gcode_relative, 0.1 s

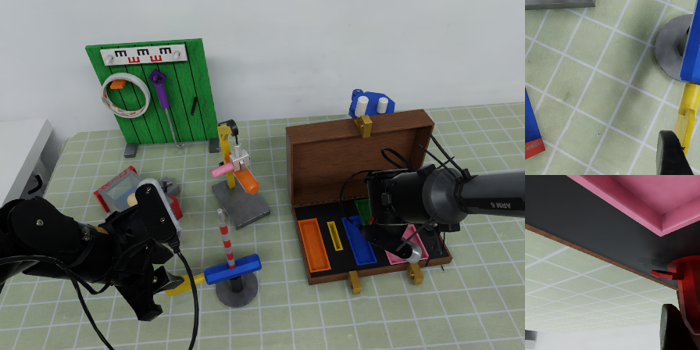R 429 -206 54, 55 -45 -71, 62 79 -2, 27. L 265 184 120, 29 -36 -88, -88 -45 -11, 34. Camera 18 34 588, 66 3 -75, -1 -100 -5

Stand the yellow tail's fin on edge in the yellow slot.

T1 G91 G1 X0.2 Y0.1 Z2.5 A0.0 B0.0 C0.0 S28.7
T2 G91 G1 X0.4 Y9.5 Z-1.2 A-1.8 B1.6 C-2.2 S34.0
